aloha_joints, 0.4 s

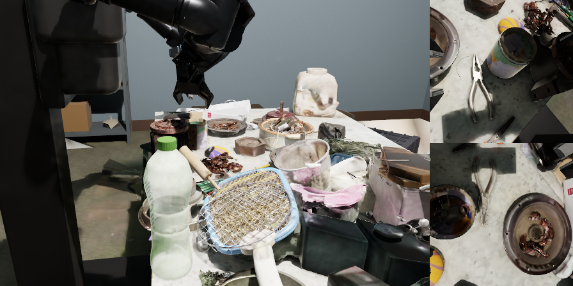R joints -71 -13 99 -106 -114 41 -50, 279 132 156, 17 38 -91, 86 -50 -5, 97. L joints -82 84 -120 -91 -2 -45 -37, 303 342 152, 0 -59 -81, -77 52 -37, 34. Camera 133 -1102 476, 16 92 -34, 99 -17 1
[-1.435, 1.465, -2.090, -1.593, -0.028, -0.778, -0.639, 0.32, -1.244, -0.221, 1.736, -1.845, -1.993, 0.721, -0.878, 0.91]

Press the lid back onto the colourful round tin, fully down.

[-1.435, 1.465, -2.090, -1.593, -0.028, -0.778, -0.639, 0.31, -1.331, -0.321, 1.880, -1.855, -1.708, 0.634, -0.547, 0.92]
